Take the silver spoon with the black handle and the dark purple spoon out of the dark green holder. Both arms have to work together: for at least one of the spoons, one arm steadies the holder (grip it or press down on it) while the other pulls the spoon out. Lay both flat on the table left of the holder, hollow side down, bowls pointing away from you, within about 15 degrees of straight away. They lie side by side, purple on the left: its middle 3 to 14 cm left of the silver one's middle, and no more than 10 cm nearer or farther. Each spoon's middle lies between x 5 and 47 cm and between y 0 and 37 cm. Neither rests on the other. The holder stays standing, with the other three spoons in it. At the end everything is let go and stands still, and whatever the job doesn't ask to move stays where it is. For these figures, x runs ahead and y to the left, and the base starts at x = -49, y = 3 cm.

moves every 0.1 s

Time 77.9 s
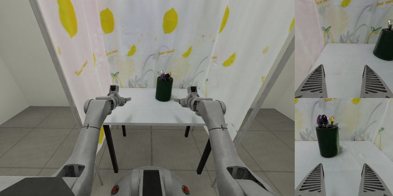C530 R566612441501544590600501498119e553591284 L454610442504543590600499496119e439590285 E500530

R497493490503500500485 L511500498502504499495 B500500499 E501499
R493486480505500500485 L521500495503508498495
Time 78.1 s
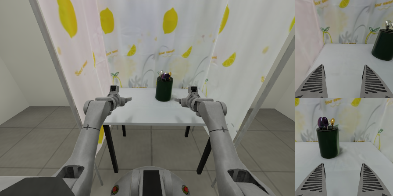C530 R566610438501541591600501498107e552592281 L457610442508542591600498493116e438591284 E500530

R490485473506499500465 L528500493504510498487
R490484470507499499473 L530500493505511498490
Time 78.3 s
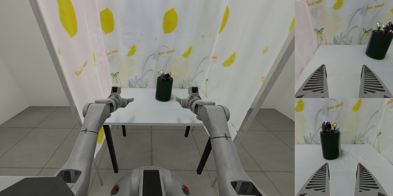C530 R564606433501537593600501499079e552594275 L463610441515538591599496485106e437591282 E500530

R491486472507499499489 L528500493505510498496
R491486471507500500476 L527502492505510498490
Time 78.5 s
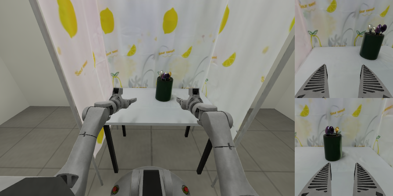C530 R562602428501532595600501499066e551596268 L469609439522534591597496478101e435592279 E500530

R491484470507500500474 L530503492505511497490
R491485472507499500489 L527504492504510498495
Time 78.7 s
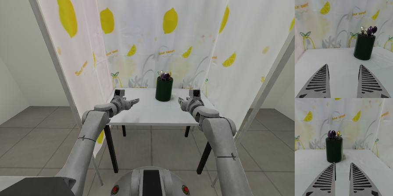C530 R560599424500528596600501499045e551598262 L473609438528531591596495472093e434592278 E500530

R492485472507499499475 L527503492504510498491
R491484470507500499474 L530502492504511498490
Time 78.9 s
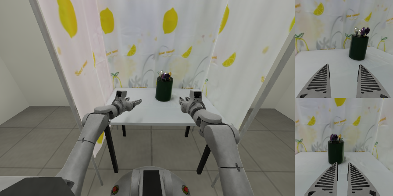C530 R559596418500523597600501500031e551599255 L479609437535528589594494465089e433592277 E500530

R492485472506500500489 L527503493504510498495
R493487474505500500490 L529498493505511497490
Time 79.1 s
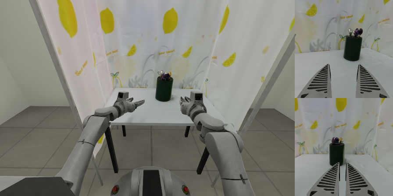C530 R557592412500518598600501500014e550599247 L487609435544524587590494456081e431592277 E500530

R493487476506500499489 L533495492506513497490
R495492484504499500500 L523495495504510498500
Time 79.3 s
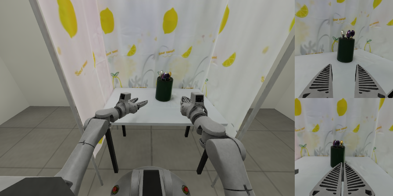C530 R555589408500514599600500500002e550599242 L492609433551521584586494449073e431592277 E500530

R498499492501500500505 L520489496504510498490
R499500498 L526481494506512497490
